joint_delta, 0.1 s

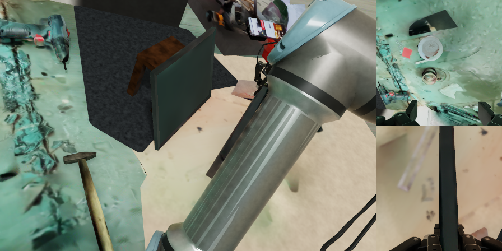R joints 49 -52 75 -103 -89 4, 594 -652 68, -12 12 -99, 71 70 0, 26. L joints 71 -126 111 -104 -83 -17, 378 353 422, 49 -3 -87, 1 100 -3, 88. Camera 1 5 708, 54 -42 -73, -25 -91 34

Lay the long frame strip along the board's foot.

R571501507494520603475
